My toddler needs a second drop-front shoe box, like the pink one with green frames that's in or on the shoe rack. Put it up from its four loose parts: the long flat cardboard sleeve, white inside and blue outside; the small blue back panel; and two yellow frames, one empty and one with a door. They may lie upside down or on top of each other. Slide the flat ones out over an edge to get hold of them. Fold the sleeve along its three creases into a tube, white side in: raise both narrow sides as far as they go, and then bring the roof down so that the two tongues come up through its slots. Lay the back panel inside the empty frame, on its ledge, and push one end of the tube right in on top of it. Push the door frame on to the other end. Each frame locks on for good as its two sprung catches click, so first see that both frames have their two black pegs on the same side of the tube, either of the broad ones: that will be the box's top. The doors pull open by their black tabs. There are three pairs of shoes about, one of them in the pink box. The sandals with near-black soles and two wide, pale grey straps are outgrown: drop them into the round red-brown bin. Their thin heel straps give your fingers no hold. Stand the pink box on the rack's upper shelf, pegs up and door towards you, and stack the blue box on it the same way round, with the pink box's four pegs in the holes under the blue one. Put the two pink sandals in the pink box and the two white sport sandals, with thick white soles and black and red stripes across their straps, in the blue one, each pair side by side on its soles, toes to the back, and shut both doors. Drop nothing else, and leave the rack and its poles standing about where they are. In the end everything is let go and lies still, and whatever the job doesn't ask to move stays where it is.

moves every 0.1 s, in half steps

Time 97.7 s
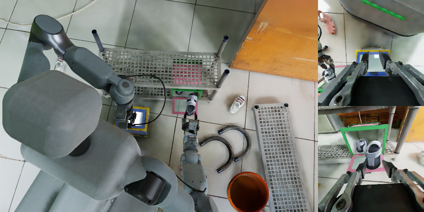C574 R548858345507537592600499492048e544761216 L466815314497597476401500511028e395719380

R524464396499518503490
R537462394497528504490
R546458396495536503490e483448416
R550454398496540505490e472452418
R556450397496544505490
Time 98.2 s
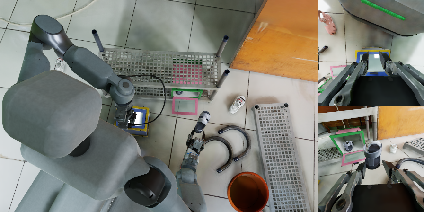C574 R560849318534541585593501463048e542749196 L466815314497597476401500511028e395719380

R563452396495546503490
R557454399496546502490
R556460400496546505490e465462446
R557464399497544506490e458464447
R563468394497544506490
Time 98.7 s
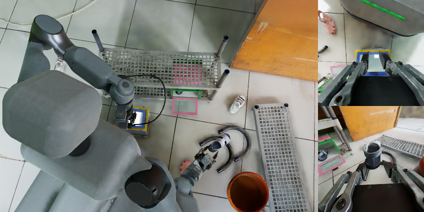C574 R576840291563547562570501428048e536738184 L466815314497597476401500511028e395719380

R563474394496544505490
R563480396496542505490e462476466
R564484398497542506490e453484466
R565492393497542506490
R565494397497540506490
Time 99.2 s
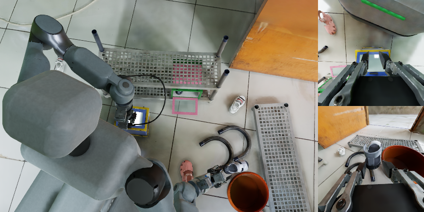C574 R593837264579553532537500407048e528732176 L466815314497597476401500511028e395719380

R560506400496536509490
R558512408495530512490e479488486
R551526421494518514490e487486489
R543534432495510516490
R535534447494502514490
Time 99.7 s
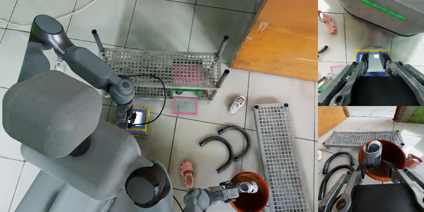C574 R604844244575564515520500402048e527729174 L466815314497597476401500511028e395719380

R528528460495500512490
R519520472498500508490
R514514479498500505490
R508508489
R506502494
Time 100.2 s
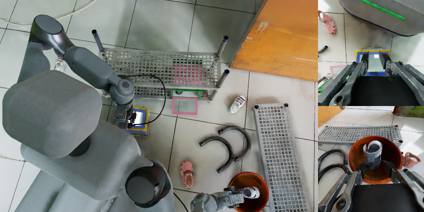C574 R607848239571569514520500402048e529727174 L466815314497597476401500511028e395719380

hold
hold
hold
R503498501500500500528
R500498500500500500528
R500500500500500500525
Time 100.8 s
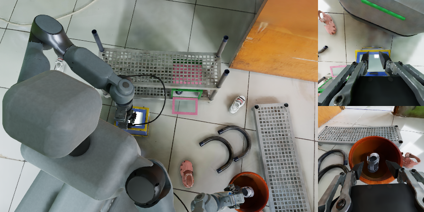C574 R608848238571569514520500402070e529727174 L466815314497597476401500511028e395719380

R500500500501500502509
hold
hold
hold
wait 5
R489482517501498493500
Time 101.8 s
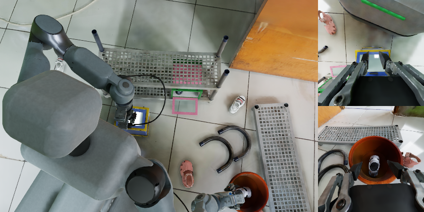C574 R608847239572568514520500402075e529727174 L466815314497597476401500511028e395719380

R478464535503494485500
R460458560506488481500
R451458569506484481500
R442472590508478485500
R437486599508472489500e478530505
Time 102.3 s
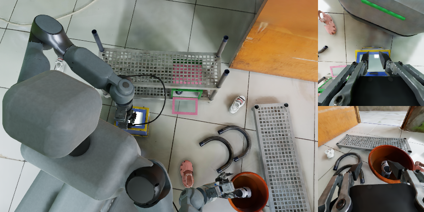C574 R598837256578555529535500406075e527729174 L466815314497597476401500511028e395719380

R432500606505468493495e480536509
R430508607504468495495
R430510612504466495494
R430512612504464495500
R429518608504464495500
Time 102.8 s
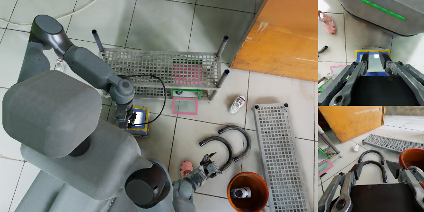C574 R580839284568549554562500422069e526738179 L466815314497597476401500511028e395719380

R430520607504462495500e495544525
R429524606505462497495e492546527
R430524603505464497495
R430528603504462495495
R428530604505462497500
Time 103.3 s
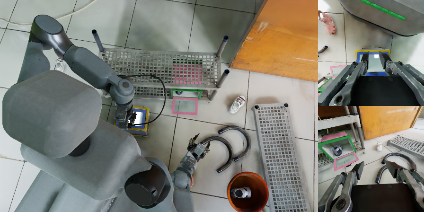C574 R562844311546544577585501448063e527749187 L466815314497597476401500511028e395719380

R429534601504462498500
R428536602505460497500e499554553
R428538599505460497500e495556559
R431542596504462498500
R432540598505462497494
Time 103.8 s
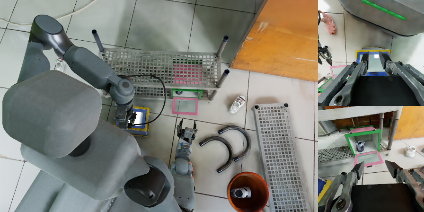C574 R542852337516540590598501482062e528762202 L466815314497597476401500511028e395719380

R433540599505464497494
R449544595504470498495
R463542592503478496500
R484538572501490497500e482540573
R492532554e478530557
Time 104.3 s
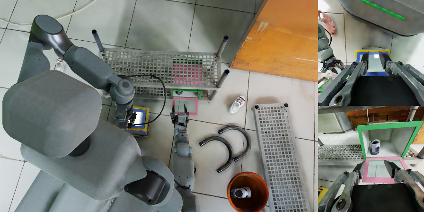C574 R531861358498537593600500502057e528773221 L466815314497597476401500511028e395719380

R503524535
R504514525
R499508512
R496504505
R496502502
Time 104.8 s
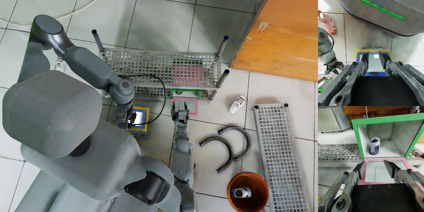C574 R532864362499537593600500501057e527775226 L466815314497597476401500511028e395719380

R497500504
R497500504
R497500504
R496500502
R496500502
R496500502
R496500502
R496500502
R496500502
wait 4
R500502513
R502504526500498500500
